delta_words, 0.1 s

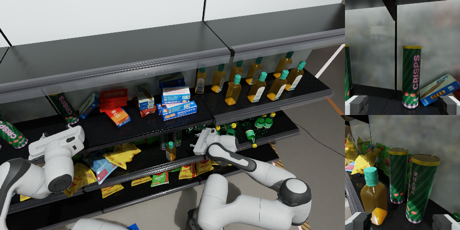R 137 1041 687, -79 47 38, 43 -2 90, 64. L -500 648 477, -47 15 87, 88 -1 47, 77. Camera 1248, 0 75 66, 100 1 0

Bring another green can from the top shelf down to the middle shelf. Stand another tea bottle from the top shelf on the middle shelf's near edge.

R right 40 up 19 near 1 tipnear 1 cw 4 open 2 L left 35 up 8 near 8 tipnear 1 ccw 1 open 1
